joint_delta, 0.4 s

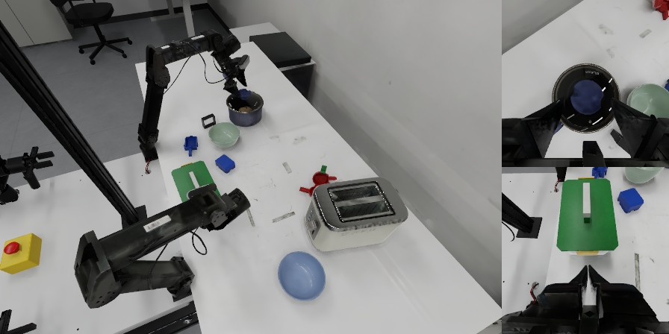R joints 17 63 49 -67 -33 -75, 149 -162 84, -5 57 -82, 100 7 -2, 0. L joints 14 115 116 -71 24 50, 460 345 148, 39 -32 -87, -64 -77 0, 81. Camera 123 -568 798, 24 58 -78, 92 -39 0

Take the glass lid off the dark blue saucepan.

L492504479532502493501
